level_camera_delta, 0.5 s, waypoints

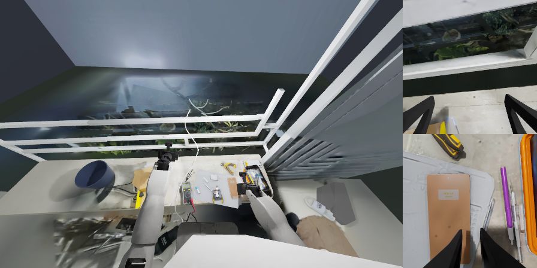R 284 867 216, -3 93 36, 100 1 6, 22. L -228 736 429, -8 62 78, 99 15 -2, 89. Base. Camera 918, 0 77 63, 100 -1 0

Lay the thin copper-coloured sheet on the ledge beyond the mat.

R491520509492499501501 L500500500 B500500500
